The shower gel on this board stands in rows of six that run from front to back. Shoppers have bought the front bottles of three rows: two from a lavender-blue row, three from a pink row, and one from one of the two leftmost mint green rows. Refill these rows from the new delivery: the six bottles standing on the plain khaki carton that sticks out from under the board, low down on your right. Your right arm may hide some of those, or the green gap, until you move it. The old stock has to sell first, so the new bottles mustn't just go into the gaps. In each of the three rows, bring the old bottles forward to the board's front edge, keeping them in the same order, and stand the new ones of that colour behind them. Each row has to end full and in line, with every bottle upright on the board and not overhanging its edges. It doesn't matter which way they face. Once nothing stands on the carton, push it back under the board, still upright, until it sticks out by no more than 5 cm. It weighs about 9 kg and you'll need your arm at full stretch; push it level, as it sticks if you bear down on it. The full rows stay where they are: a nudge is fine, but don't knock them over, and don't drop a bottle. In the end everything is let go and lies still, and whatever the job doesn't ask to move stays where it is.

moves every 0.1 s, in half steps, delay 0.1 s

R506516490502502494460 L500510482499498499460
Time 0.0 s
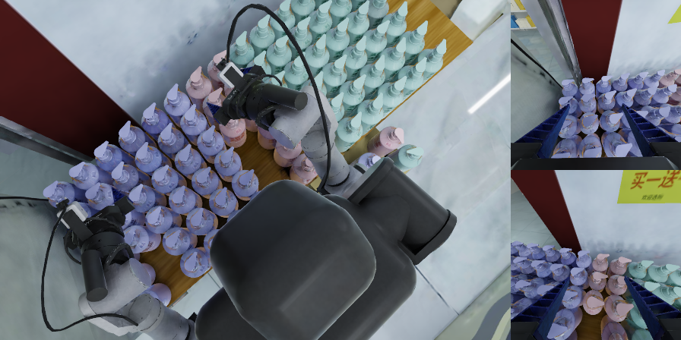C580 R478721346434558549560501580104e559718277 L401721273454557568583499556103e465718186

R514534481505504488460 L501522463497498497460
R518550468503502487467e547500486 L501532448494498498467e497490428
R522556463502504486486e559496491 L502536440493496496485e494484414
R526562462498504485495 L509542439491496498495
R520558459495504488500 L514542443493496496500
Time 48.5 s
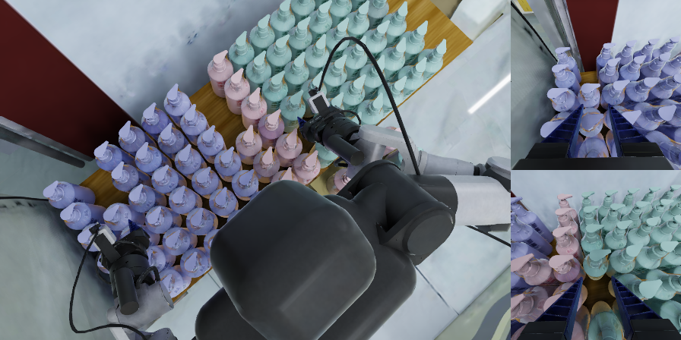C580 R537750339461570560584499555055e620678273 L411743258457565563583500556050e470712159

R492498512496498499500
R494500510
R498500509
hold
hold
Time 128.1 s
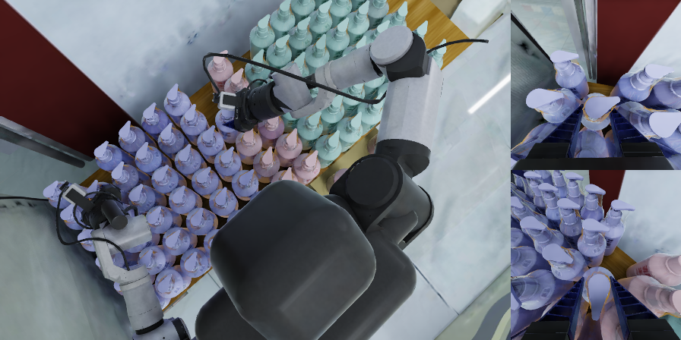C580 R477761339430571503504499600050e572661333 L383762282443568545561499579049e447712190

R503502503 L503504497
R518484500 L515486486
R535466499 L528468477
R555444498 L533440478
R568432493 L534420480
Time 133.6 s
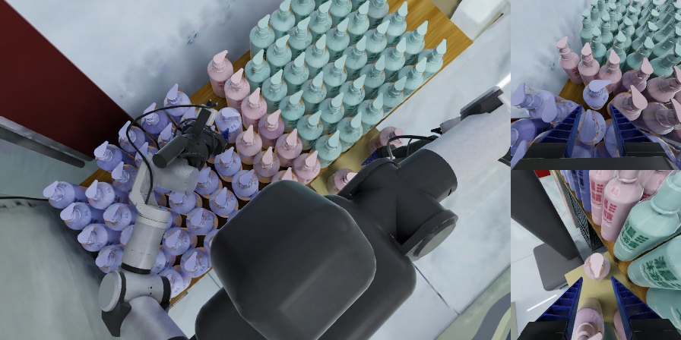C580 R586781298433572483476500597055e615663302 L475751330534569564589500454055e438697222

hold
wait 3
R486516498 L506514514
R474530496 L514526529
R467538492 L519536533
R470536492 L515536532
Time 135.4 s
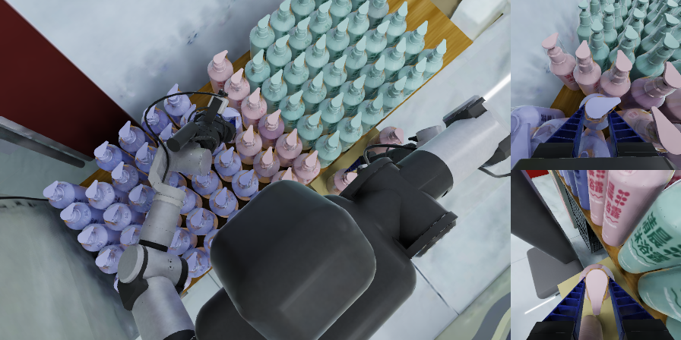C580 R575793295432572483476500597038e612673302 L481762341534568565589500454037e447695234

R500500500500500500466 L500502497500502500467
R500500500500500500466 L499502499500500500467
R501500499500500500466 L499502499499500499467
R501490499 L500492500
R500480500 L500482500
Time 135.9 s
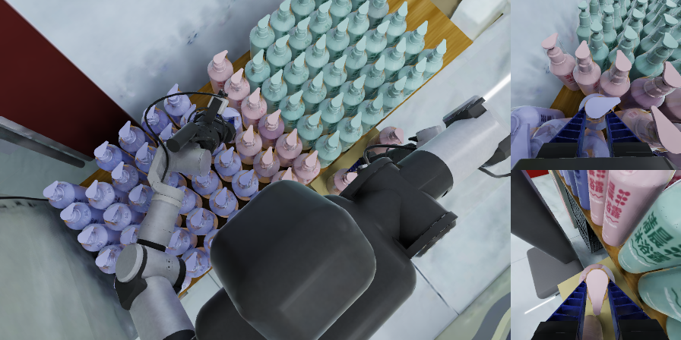C580 R575792295432572483476500597035e612673302 L481762341534568565589500453033e446694234

R500482500 L501482501
R496492502 L503484505
R497496500 L506486508
L505486510
R499496501 L503486508
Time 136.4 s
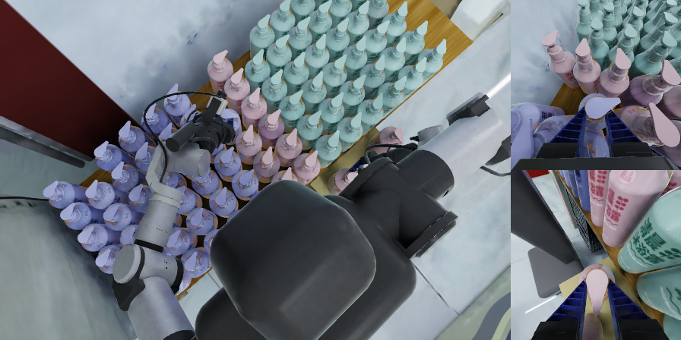C580 R575791295433572483476500597035e613670303 L480761340534569563589499454033e445693234

L503488508
L505490507
L502494504
L503496503
L501496501
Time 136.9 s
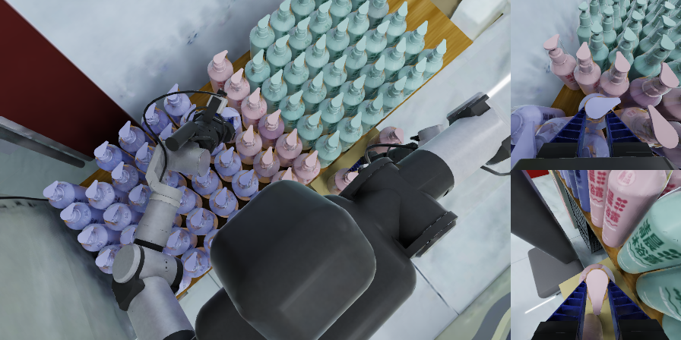C580 R575790295433572483476500597035e613670303 L480760341534569564588499453033e445693234

hold
hold
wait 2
R500488500 L500488500
R500476500500496500490 L500476500
R501448499500490500490 L501446501
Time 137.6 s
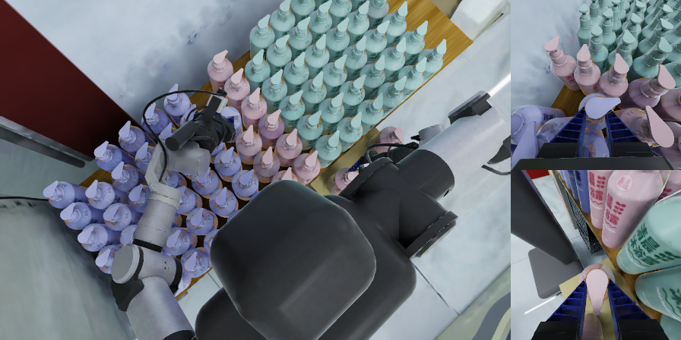C580 R575788295432572483475500597035e613667304 L480758341535568564589499454033e444692234

R500426497500488500490 L501422501
R498402496499484499490 L502394504
R497388495499482499490 L503382503
R497384495500482500490 L500378503
R494384492499482501490 L501378501
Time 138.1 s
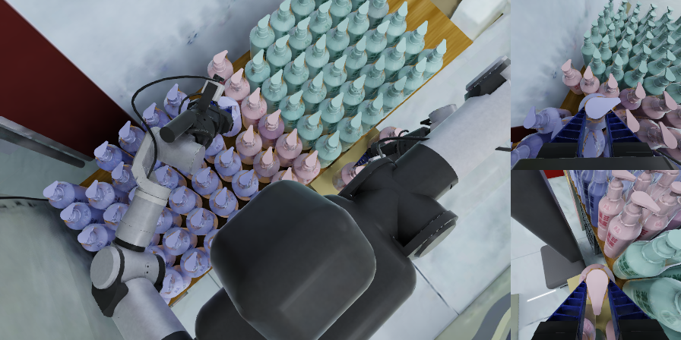C580 R576765296436572474462499593035e610645311 L480735341534569564589499454033e437684235

R494384492497480500490 L501380501
R495384493499480499490 L500378503
R497384492500480500490 L492388500501496501490
R495384493500480500490 L482398500501492501490
R494404495499482499490 L473438495501488501490
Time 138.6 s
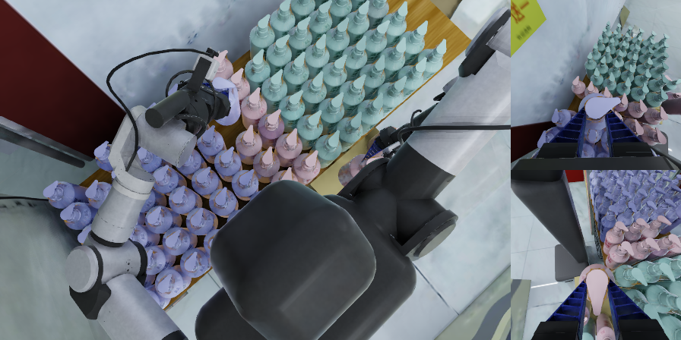C580 R574734295441572463446499584035e595618315 L480705341533569565589499455033e432671238

R491424498499484499490 L467468495501484501490
R491432498500486500490 L463486491499482501490
R494452500500490500490 L471488496500486503490
R489454503500490500490e449472495 L464494495501484501490
R479442505500486500490e432466493 L451500489500476500490
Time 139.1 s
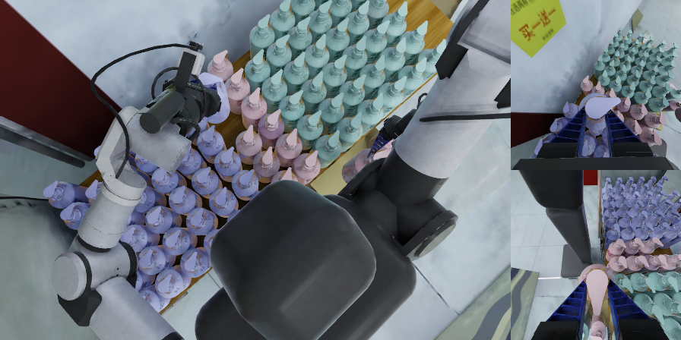C580 R572717294446572455436500577035e581604313 L473698339525568568594499466033e429667237

R479442503500484500490 L447506488499476501490
R468454512501484499490 L444504488500472503490
R456460522501486499490 L434504484499466501490
R467476516501490501490 L452506487499480501490
R466486520500492500490e467494498 L454506489501478501490
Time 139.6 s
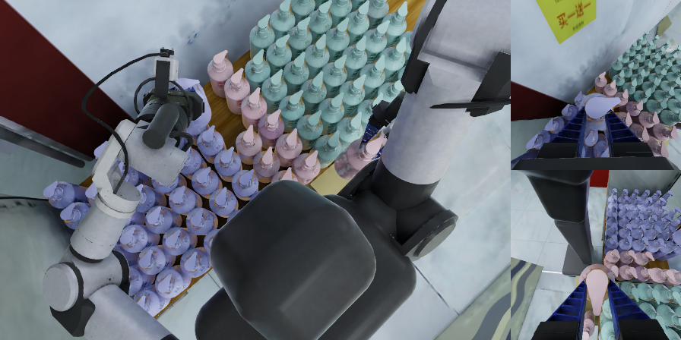C580 R564703297453572449426500568035e564595309 L459698336507569572600499491033e425667232

R451486531500494500490e459496498 L435502485501468501490
R440488538 L421506481499464501490
R444494536501496499490 L424506480499462501490
R443498537501498499490 L425504482500464503490
R441502539500502500490 L425504482500466503490
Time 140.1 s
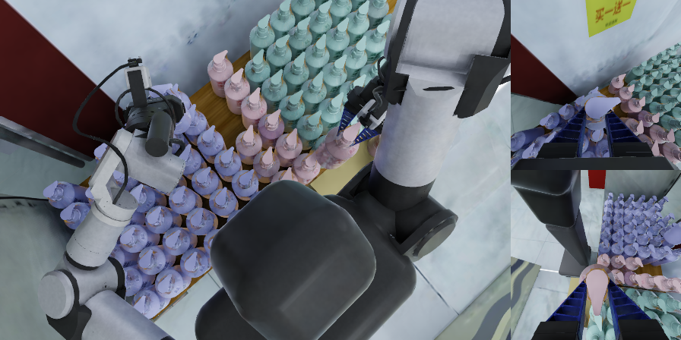C580 R551700304455572447424500565035e556594308 L445699332488569572598499518033e423668230

R438504536501506501490 L424506480499466501490
R438504533503510500490 L422506479499466501490
R437506529501514499490e500496494 L419506479499466501490
R435506528501518499490e507494493 L419504479499468501490
R429502523503522503490 L419502479499470501490
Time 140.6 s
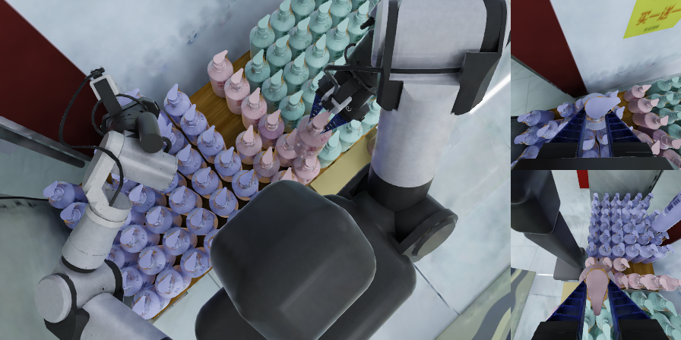C580 R533701313450572452431501573035e552594308 L426700327466569564588499548033e422668228

R430504515501526501490 L418504478499470501490
R428504511501532501490 L418504478500470503490
R428504511501534501490e516482476 L418504478500472503490
R434502508501536501490e527482476 L419504476499474501490
R433498510501538501490 L418504475499474501490
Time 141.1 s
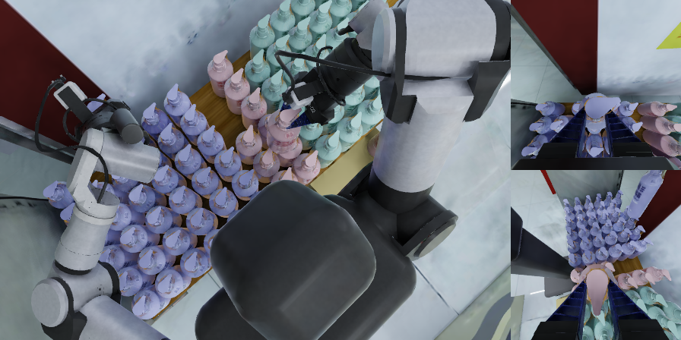C580 R515703316438572469455500589035e552592304 L407700322452569554574499567033e421667227

R438500512501538501490 L418504475499474501490
R443500516501536501490e530490484 L419502476500474500490
R446498519500536500490e541492491 L421500478500476500490
R442494523500538503490 L418498478500476503490
R445496529503538503490 L418500475499476504490
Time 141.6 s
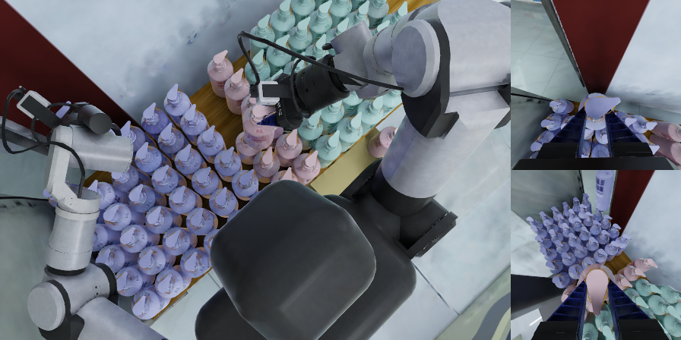C580 R500704321431572493490500600035e556589300 L389702317442570543559499581033e420666226

R447496530501536501490 L421500475499476501490
R448496531500536503490 L422500476499478501490
R453496535501534501490e470500500 L428500479500480503490
R473500521501520499490e482500500 L451500483499486501490
R474496520500514500490 L459500485499488501490
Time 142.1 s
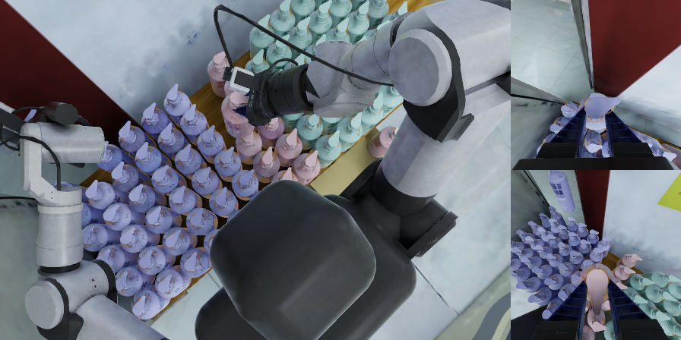C580 R488704329433572516523500597035e554589300 L372703313435569532544499590033e421664228

R478496528500518500490 L460498488499488501490
R478494528503516500490 L459498485499488501490
R480494522503512503490e486502501 L467498486499492501490
R483494519503508503490e502504510 L472498489497494503490
R484494518500508503490 L477498490497494503490
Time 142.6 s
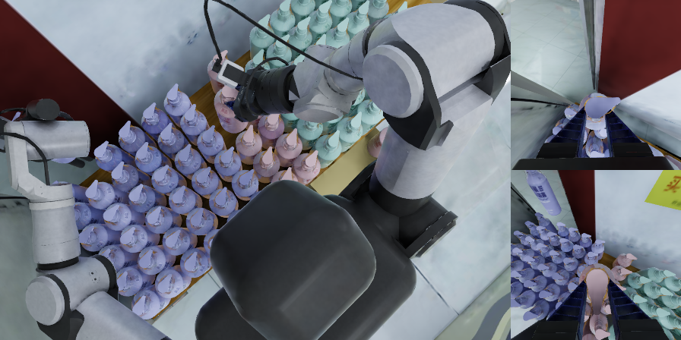C580 R484704333436572525536499593035e547588298 L364703311434570527537499593033e422662230

R485494516501508501490 L481498491499494504490
R485494516501506501490 L482498490500494503490
R485492516501506501490e503502505 L482498490
R487492518501508501490e507502507 L480498490499494501490
R488492511 L484498491
